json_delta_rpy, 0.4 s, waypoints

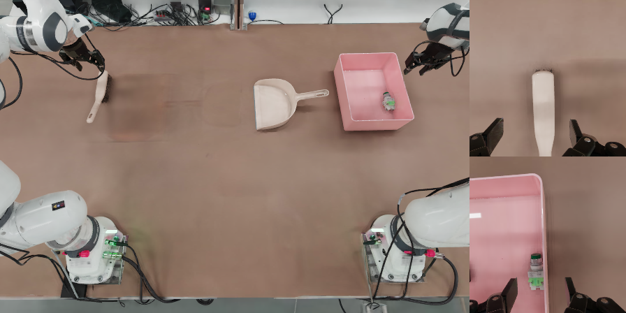R 581 -657 165, 2 8 -100, 1 -100 -8, 56. L 631 600 135, 1 2 -100, -1 -100 -2, 76. Camera -94 21 1044, 36 1 -93, 0 -100 -1

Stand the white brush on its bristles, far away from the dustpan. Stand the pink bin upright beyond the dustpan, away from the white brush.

{"right": {"position": {"x": -10.4, "y": -3.3, "z": 38.6}, "rotation": {"roll": -1.7, "pitch": 1.1, "yaw": -0.4}}, "left": {"position": {"x": -8.5, "y": -1.6, "z": 32.1}, "rotation": {"roll": -1.1, "pitch": 0.9, "yaw": 0.4}, "grip": 0.90}}
